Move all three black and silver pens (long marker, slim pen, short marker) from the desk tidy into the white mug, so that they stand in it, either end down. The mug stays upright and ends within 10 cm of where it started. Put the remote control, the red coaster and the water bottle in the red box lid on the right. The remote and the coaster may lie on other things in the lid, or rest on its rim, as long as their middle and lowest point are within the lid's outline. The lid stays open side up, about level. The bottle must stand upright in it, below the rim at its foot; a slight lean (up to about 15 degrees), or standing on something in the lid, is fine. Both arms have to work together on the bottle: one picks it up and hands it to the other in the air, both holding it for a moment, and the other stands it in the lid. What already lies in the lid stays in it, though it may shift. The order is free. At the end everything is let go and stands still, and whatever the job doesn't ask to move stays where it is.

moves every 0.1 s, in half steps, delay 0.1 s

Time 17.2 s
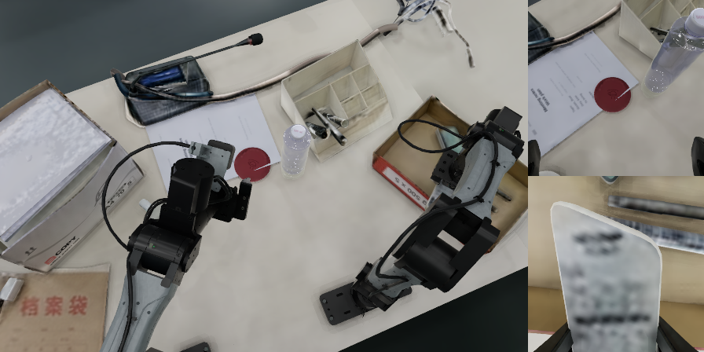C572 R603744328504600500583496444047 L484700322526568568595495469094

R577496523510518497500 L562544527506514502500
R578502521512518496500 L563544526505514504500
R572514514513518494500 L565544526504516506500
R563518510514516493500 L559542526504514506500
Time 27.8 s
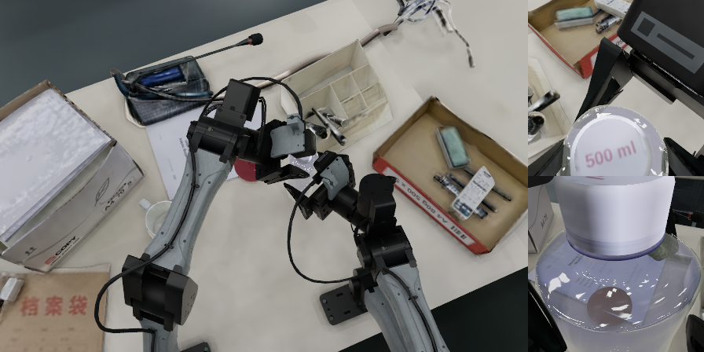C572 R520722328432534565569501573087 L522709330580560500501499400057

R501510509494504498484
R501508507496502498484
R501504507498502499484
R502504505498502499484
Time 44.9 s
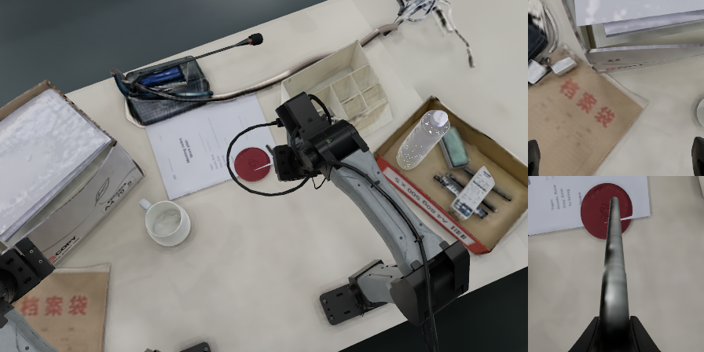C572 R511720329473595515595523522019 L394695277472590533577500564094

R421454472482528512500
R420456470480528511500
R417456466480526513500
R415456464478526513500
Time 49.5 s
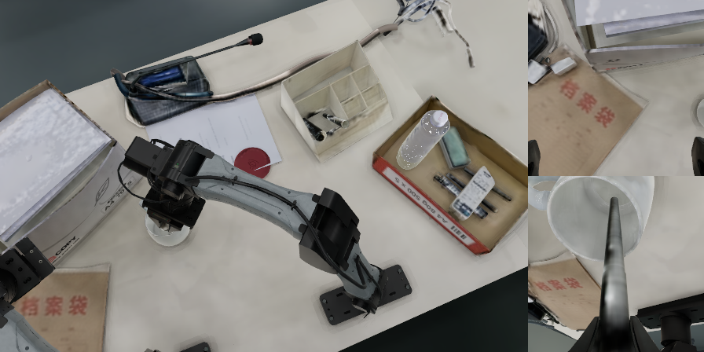C572 R451726302465589472589523461019 L394695277472590533577500564094

R511516511
R511516511
R509518510
R508520512
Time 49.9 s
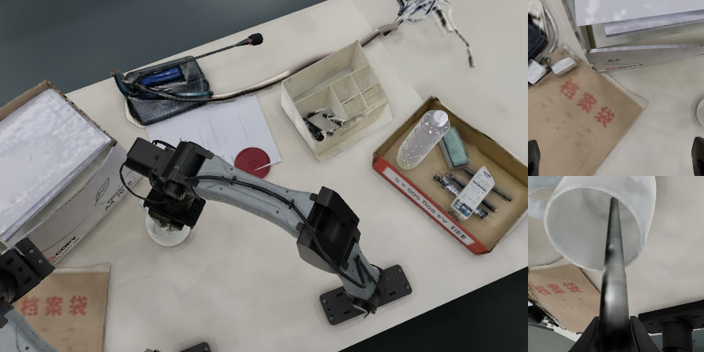C572 R451728303465589472589523461019 L394695277472590533577500564094

R508522512
R508526512
R509524510
R510520508
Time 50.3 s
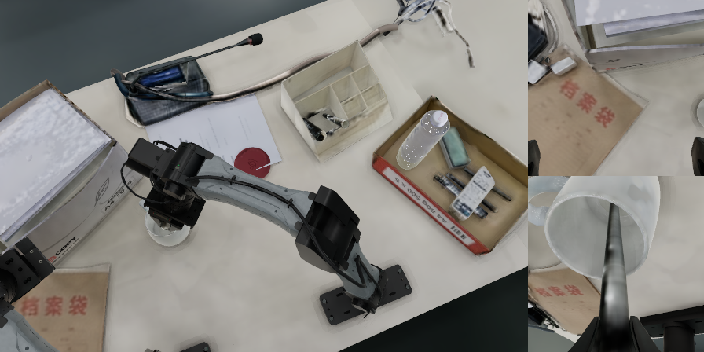C572 R450730303464589472589524461019 L394695277472590533577500564094

R510516508
R510516508
R510516508
R510516508
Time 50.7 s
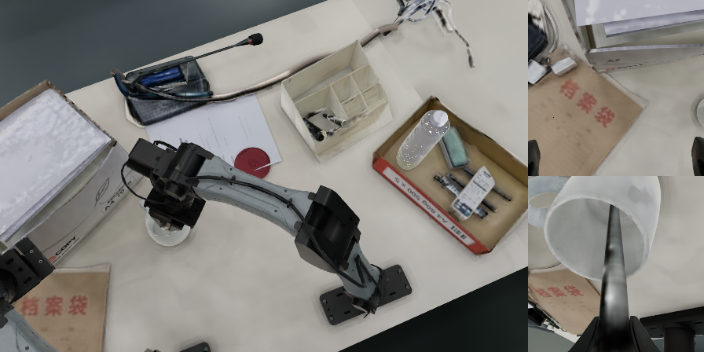C572 R450731304464589472589524461019 L394695277472590533577500564094

R509512506
R505506504
hold
hold
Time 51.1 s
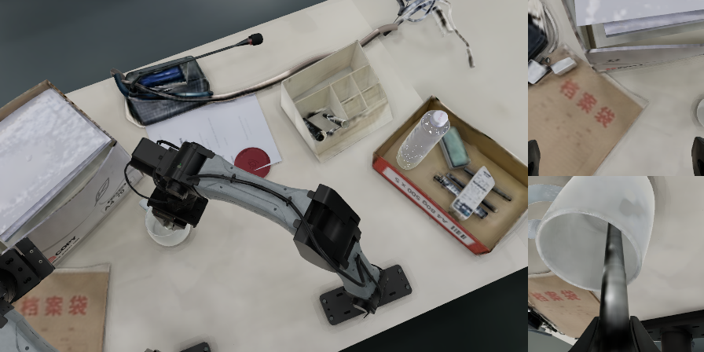C572 R451733304465589472589523461019 L394695277472590533577500564094

hold
hold
R500500500498500499514
R500500500498500499514
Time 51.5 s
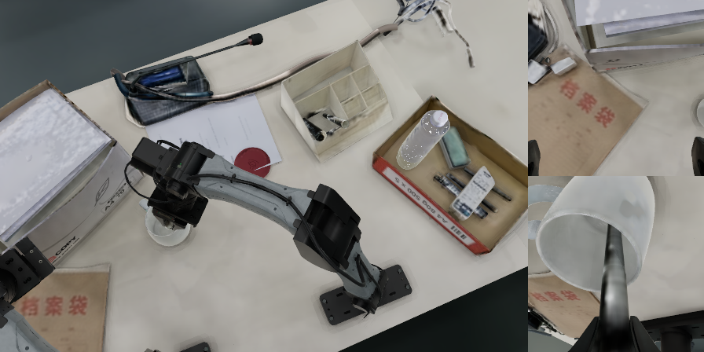C572 R451733305465589472589523462021 L394695277472590533577500564094

R500498500498500499508
hold
hold
hold
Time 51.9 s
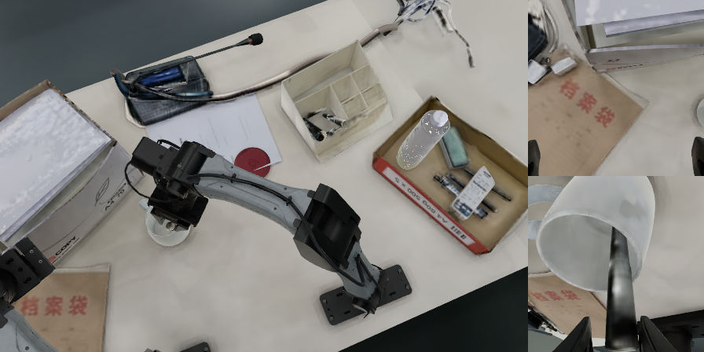C572 R451733305465589472589523461032 L394695277472590533577500564094

R510478508502500501500
R521458517504498502500
R536452534510494502500
R544452546516492504500
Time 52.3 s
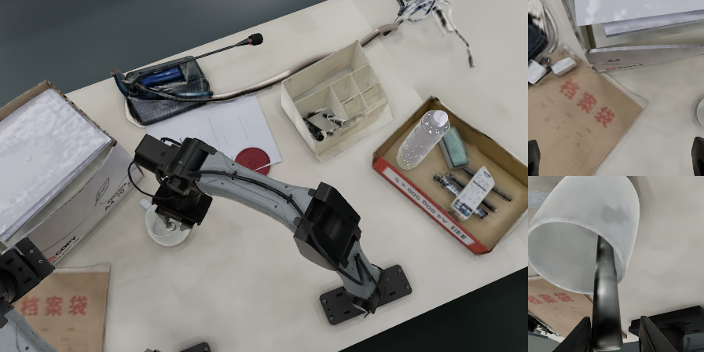C572 R455732306468590470590519461032 L394695277472590533577500564094

R555462550520488504500
R563464553524486503500
R571468553527484502500
R579480549529484499500
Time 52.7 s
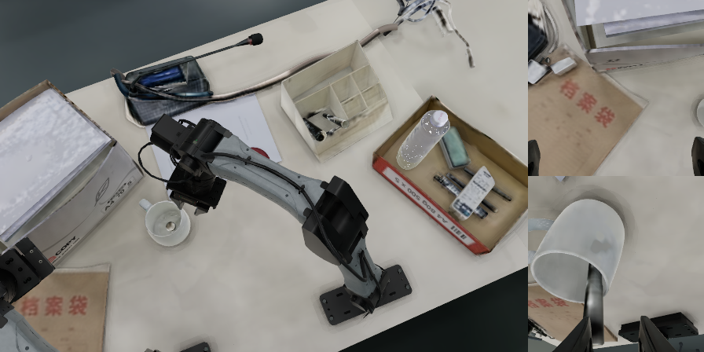C572 R463729313470591472592520465032 L394694277472590533577500564094

R584492547526484493500
R584496547527484492500
R584496549528484490505
R584494549528482490505
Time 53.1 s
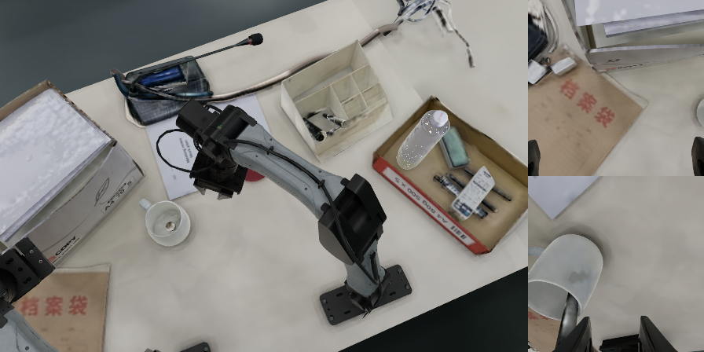C572 R474730321473594479594521472033 L394694277472590533577500564094

R586494550526482489506
R586496548526482489500
R586496548526482489506
R587494546527482487500
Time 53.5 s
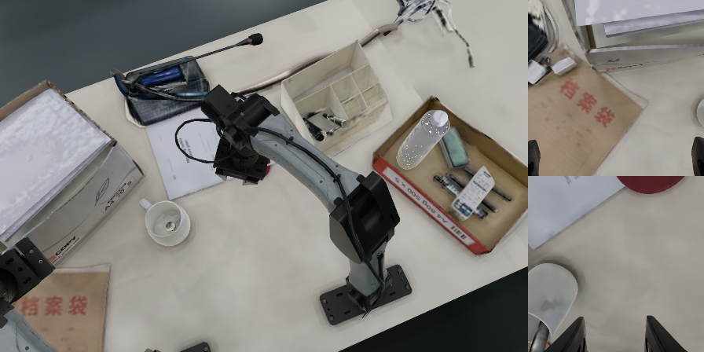C572 R486731329479597486596518480040 L394694277472590533577500564094

R586494548527482487505
R584494547527482487500
R584496549527482487505
R584494549527482487500
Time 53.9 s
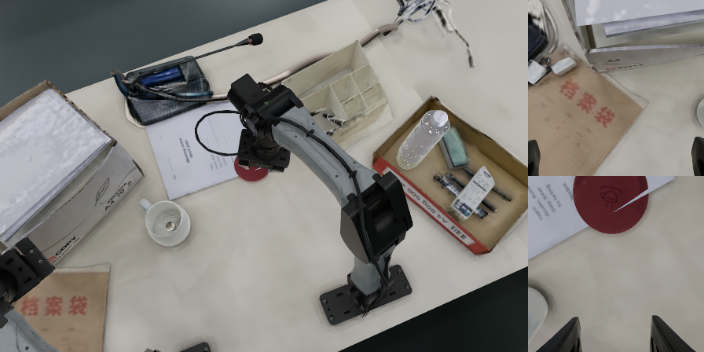C572 R498732336484598492598515488046 L394694277472590533577500564094

R584494549527482487500
R584494549527482487500
R584492547525482486500
R583492545526482485500
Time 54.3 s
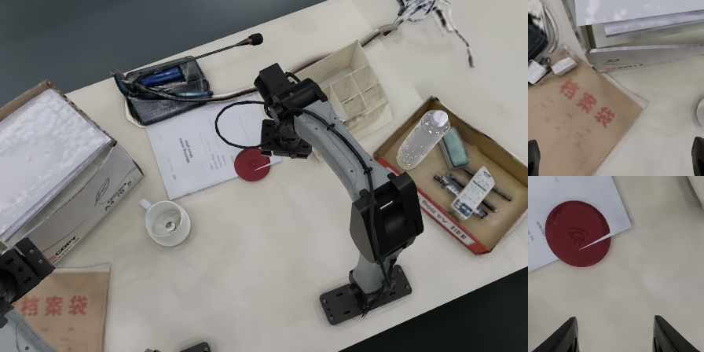C572 R510734344488599501599512495049 L394694277472590533577500564094

R583492545526482485500
R579492540523482486500
R560490527518486488500
R550492520515488489500
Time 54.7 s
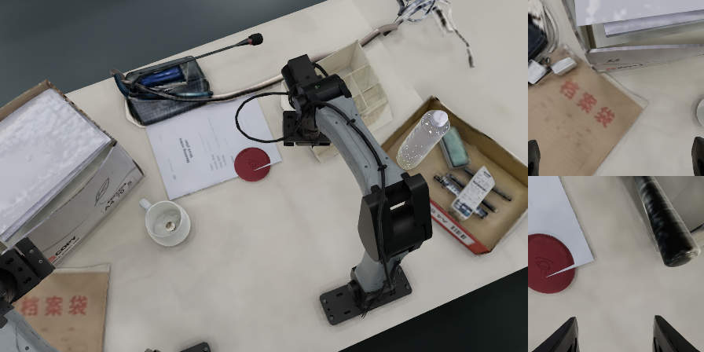C572 R522735352492599509600508502049 L394694277472590533577500564094

R542494519515490489500
R542494519515492491500
R539494516513494490500
R531492508510494491500
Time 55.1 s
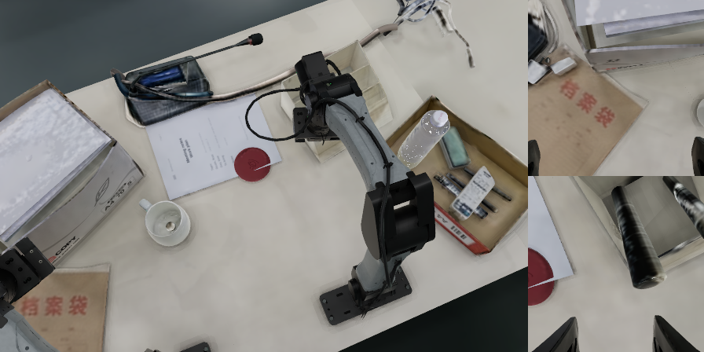C572 R527736355494599512600505507049 L394694277472590533577500564094

R522496505509496493500
R517500505509498493500
R517502505509500495500
R517504505509500495500
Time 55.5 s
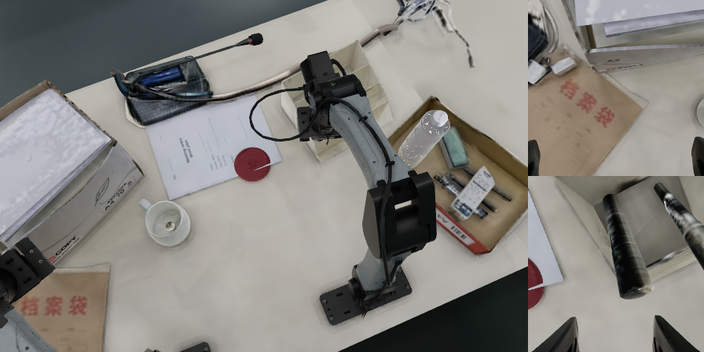C572 R529738357495599514599504509049 L394694277472590533577500564094

R519506506507500494500
R516502502505500493500
R515498500505500493500
R512498498505500493500
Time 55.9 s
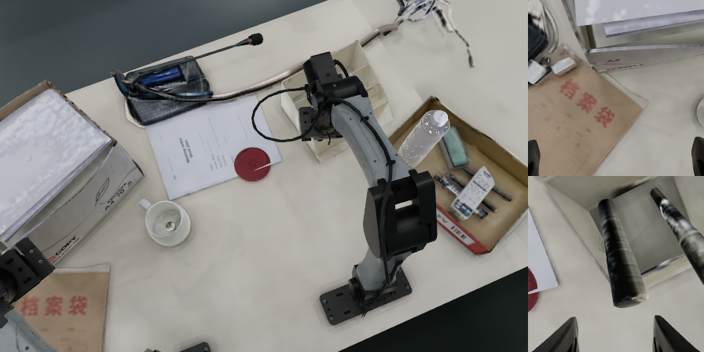C572 R530739358495599515599504510049 L394694277472590533577500564094

R512498498504502495500
R512498498504502495500
R511498500504502495500
R509494499504502495500
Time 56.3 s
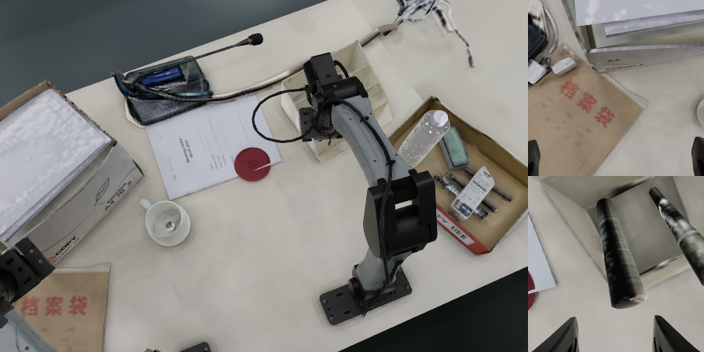C572 R531740358496599515599503510049 L394694277472590533577500564094

R506492500
R504490500
R500492500
R500496500
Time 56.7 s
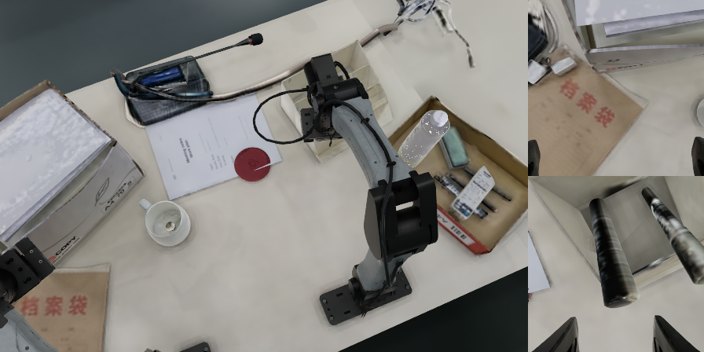C572 R532739358498599517600501510049 L394694277472590533577500564094

hold
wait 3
R499506502504490502500
R500512504507480503500
R502518505509468504500
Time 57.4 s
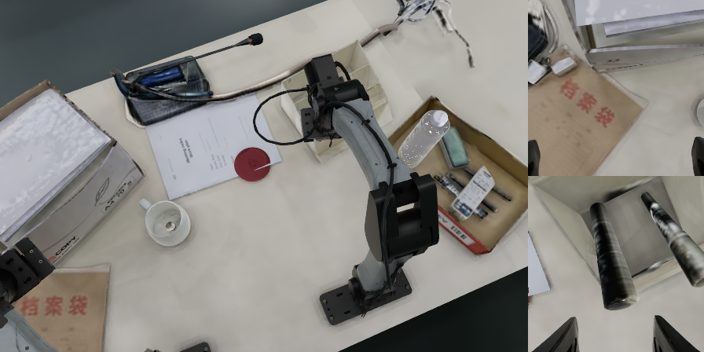C572 R532739358497598519599501511049 L394694277472590533577500564094

R501520503511460505500
R497528503511456505500
R493534501510452506500
R490538504505462504500
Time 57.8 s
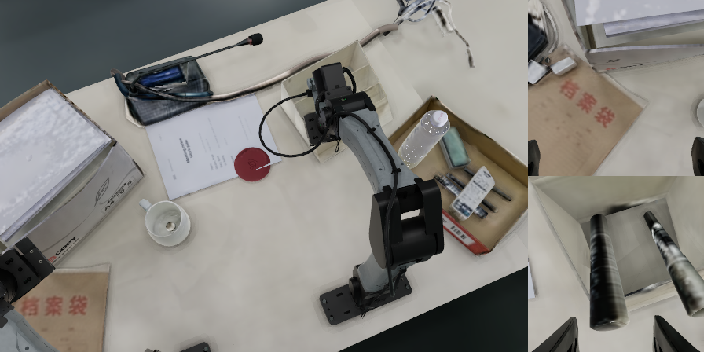C572 R534743360493596527596499527049 L394694277472590533577500564094

R486540503500472504500
R484528502498482504500
R489524495494488504500
R490522494492492503495
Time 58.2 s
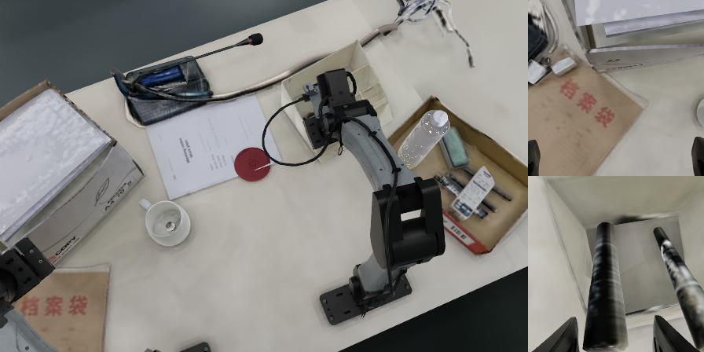C572 R533747362489595531593498538049 L394694277472590533577500564094

R491520494492494503495
R491520496492496503492
R491520496492496503492
R493518497494496504492
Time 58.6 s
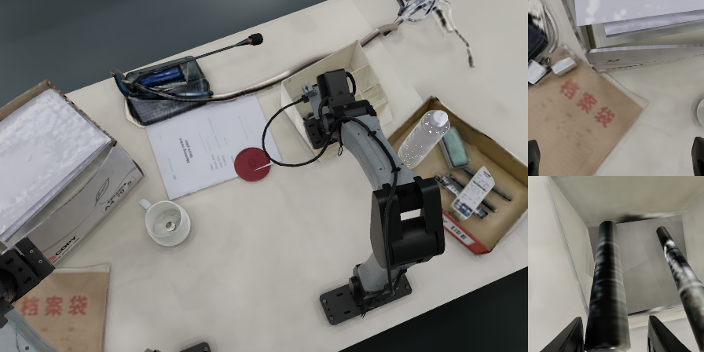C572 R533747361489595529592499539040 L394694277472590533577500564094

R494510498497498503492
R496504498499498502492
R498502499499500502492
R501502498498500499492
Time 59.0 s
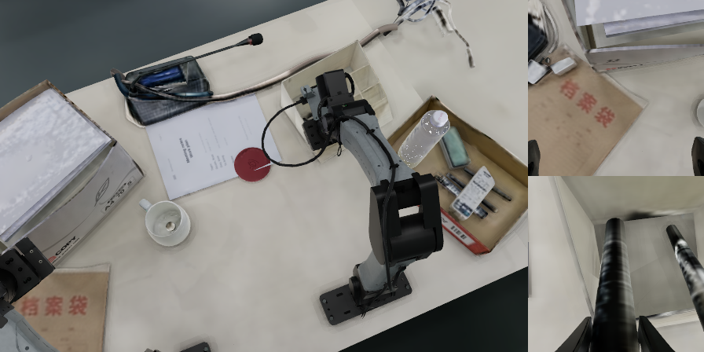C572 R532749361487595528592501540029 L394694277472590533577500564094

R501502498498500499492
R500502500500500500495
R500502500500500500495
R498472504498500499506
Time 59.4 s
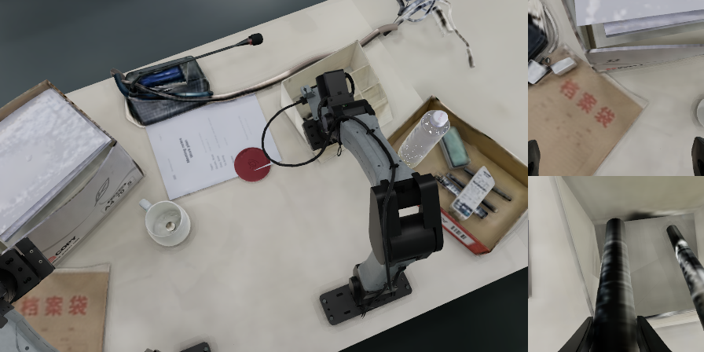C572 R532749361487595528591501540027 L394694277472590533577500564094

R498442506
R493398508504504502500
R488366513514508503500
R479346498520518508500
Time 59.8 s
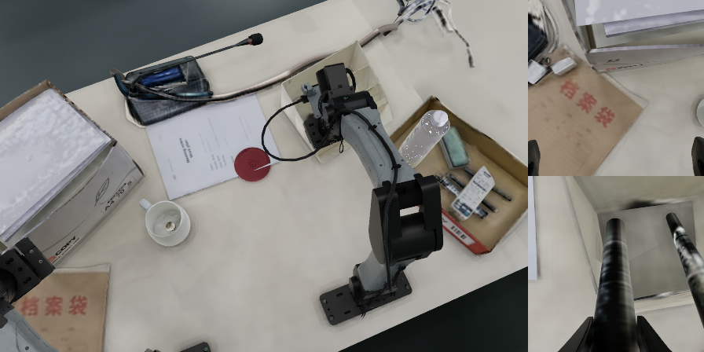C572 R533743359488597521592503540027 L394694277472590533577500564094

R472332478526528511500
R457340463525536512500
R451356456521542513500
R444388458510542513500
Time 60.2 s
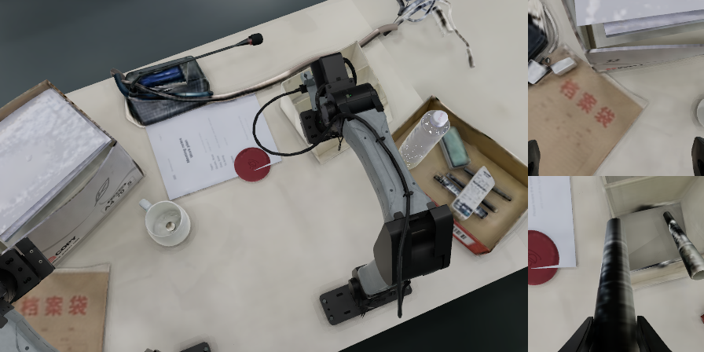C572 R527724352487596525595505531027 L394694277472590533577500564094

R444412462503542514500
R463434481506534511500
R458446481502532512500
R450454473495530511500
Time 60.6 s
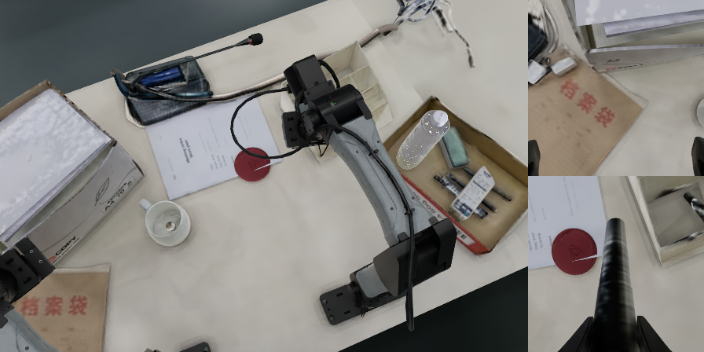C572 R518714345485596524598511517027 L394694277472590533577500564094

R433458469490530513500
R427466468488532514500
R423472467485532516500
R420474463484532517500
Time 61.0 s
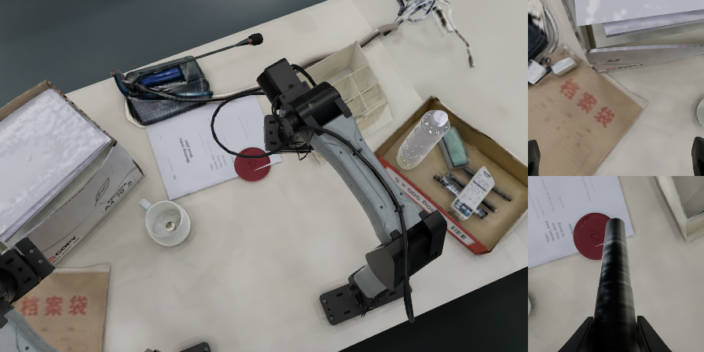C572 R508712339485597517599514505027 L394694277472590533577500564094

R419476461482530518500
R418476458479530520500
R418478458477528519500
R417480455477528521500
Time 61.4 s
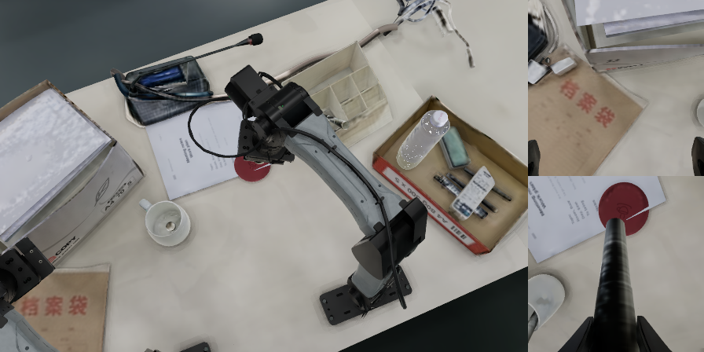C572 R496712333481598507598519491027 L394694277472590533577500564094

R417482455475528520500
R416482451474526517500
R416482451474526517500
R414482450472526517500
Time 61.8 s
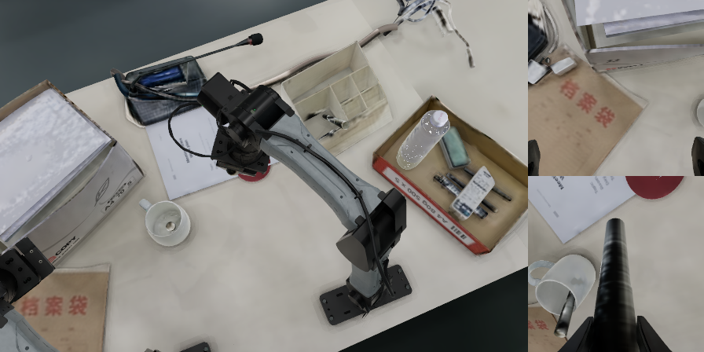C572 R483712327475597496594524477027 L394694277472590533577500564094

R416482451471524514500
R416482451471524514500
R417482449470522511500
R423478451470520510500
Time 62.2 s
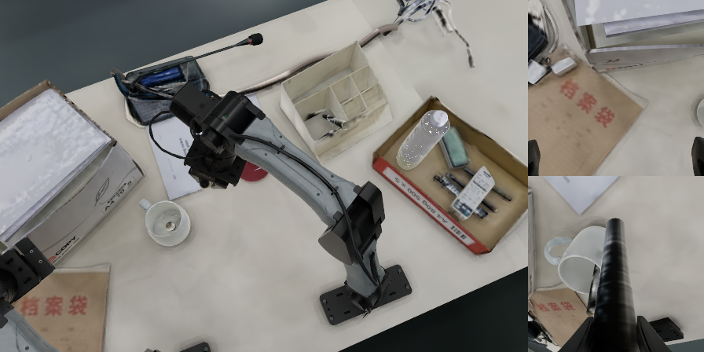C572 R471714320469594484590524464027 L394694277472590533577500564094

R441476463479516509500
R450478469482514508500
R456476471484512507500
R457478472485510505500
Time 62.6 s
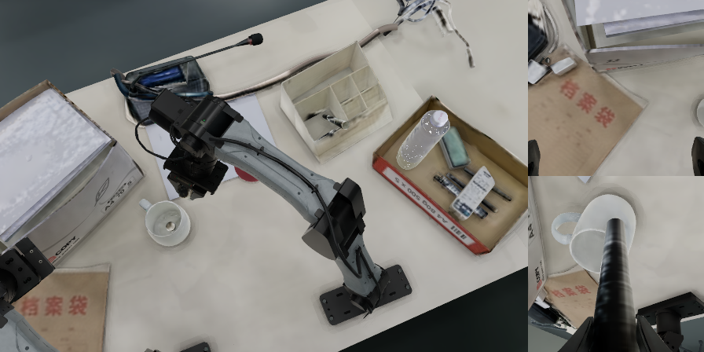C572 R462714316465590475587521455027 L394694277472590533577500564094

R461482473488508504500
R470480479491506505500
R476482484494506504500
R478484485494504504500
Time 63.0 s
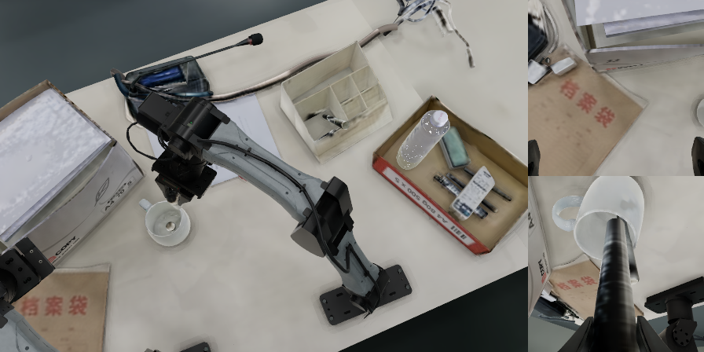C572 R457714313464588470585518450027 L394694277472590533577500564094

R478486485494504504500
R477488482494502504500
R476488484494502504500
R482486486
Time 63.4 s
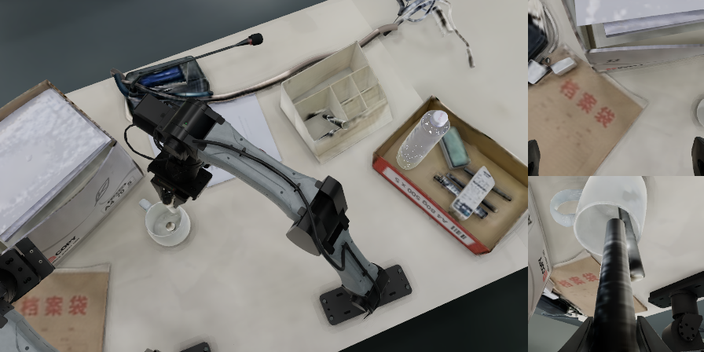C572 R454715312464587467584516448027 L394694277472590533577500564094

R487484488
R491480490
R491480490
R493482491
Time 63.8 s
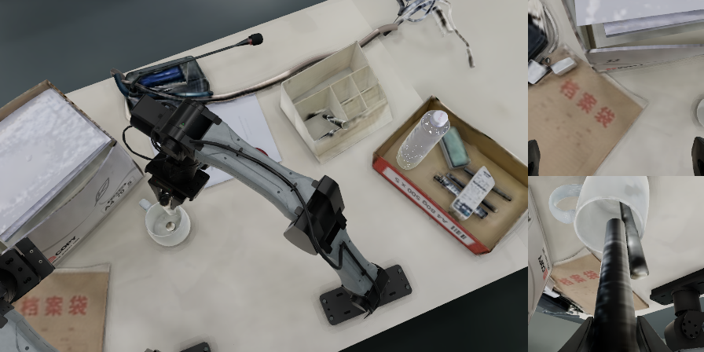C572 R453715312463586466584515448027 L394694277472590533577500564094

R493482491
R494484493
R497488497
R498496499
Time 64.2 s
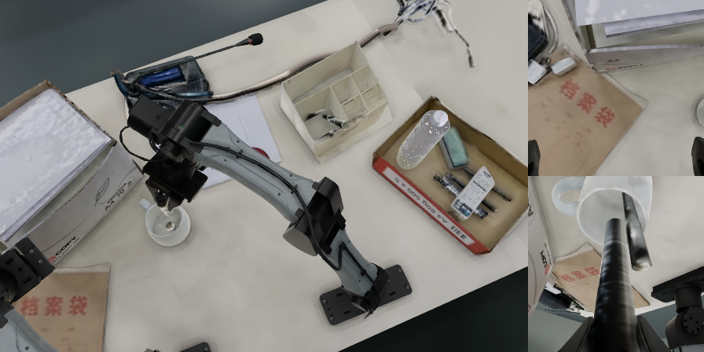C572 R452713311462586466584516448027 L394694277472590533577500564094

hold
hold
R499514502
R497528503
R497552503
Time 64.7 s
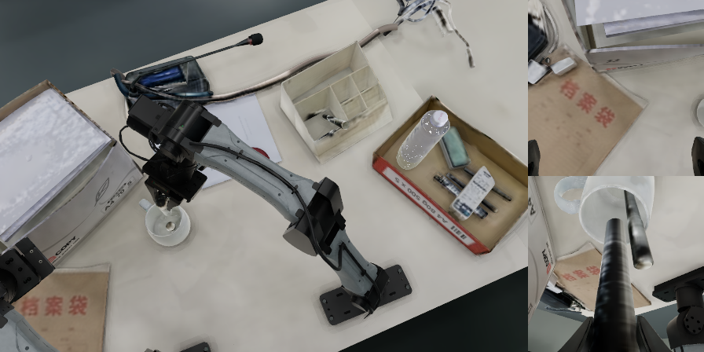C572 R452714311461586466583517448027 L394694277472590533577500564094

R499562502500498496500
R503564499
R500558500
R506542496
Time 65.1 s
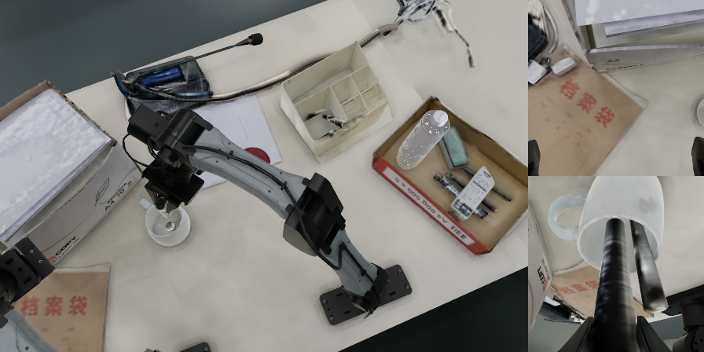C572 R449726313463586465584515448027 L394694277472590533577500564094

R506530496
R505526498
R507524499
R507520499
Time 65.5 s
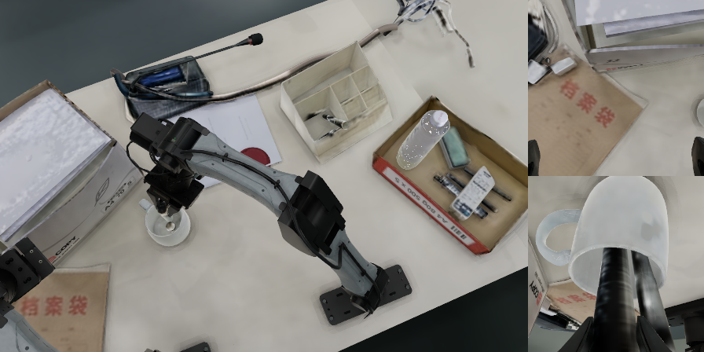C572 R449733313463586465584515448027 L394694277472590533577500564094

R507518499
R507514499
R507516499
R507516499
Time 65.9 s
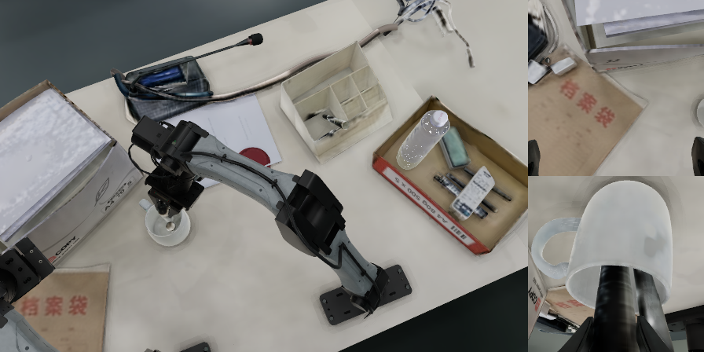C572 R448736313463586465584515448027 L394694277472590533577500564094

R507518499
R507516499
R510512497
R510508497
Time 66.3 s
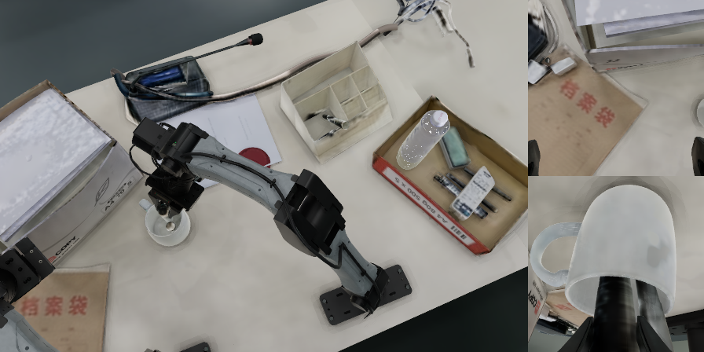C572 R448738313462586466584516448027 L394694277472590533577500564094

R510508497
R508506497
R510506497
R507502499
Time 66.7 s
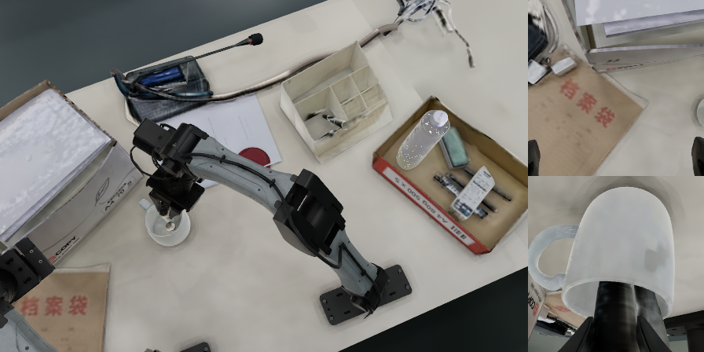C572 R448739313463586465584515448027 L394694277472590533577500564094

R504496500
R502492501
R501492503
R501490503
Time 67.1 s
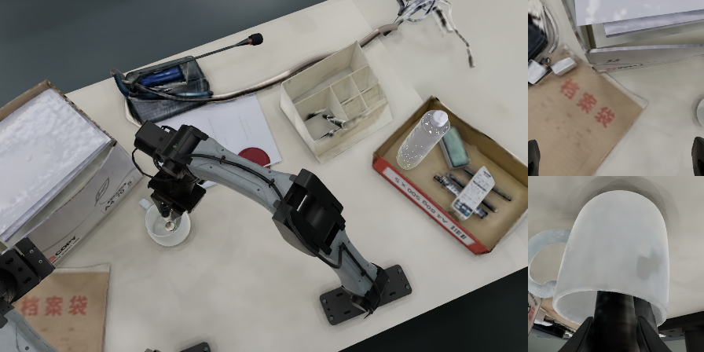C572 R449740312464586465584514448027 L394694277472590533577500564094

R501492503
R501494503
hold
hold
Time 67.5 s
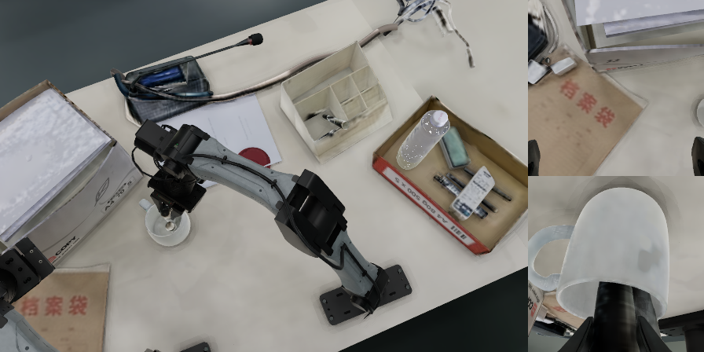C572 R449738312463586466584515448027 L394694277472590533577500564094

hold
hold
R500502500500500500514
R500502500500500500513
R500502500500500500508
